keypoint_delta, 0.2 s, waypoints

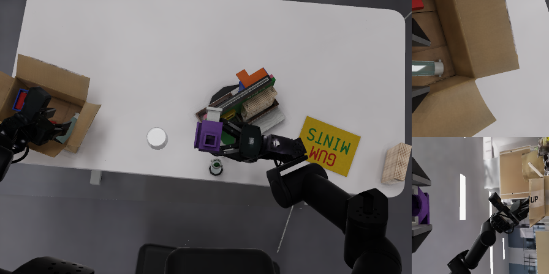R 8 1151 272, -95 -29 13, -13 -1 -99, 48. L -403 1304 352, 34 83 44, 79 0 -61, 50. Camera 1420, 0 97 23, 100 0 0

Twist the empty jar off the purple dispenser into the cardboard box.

R500500500494499456506500544 L500470500503500498496500503
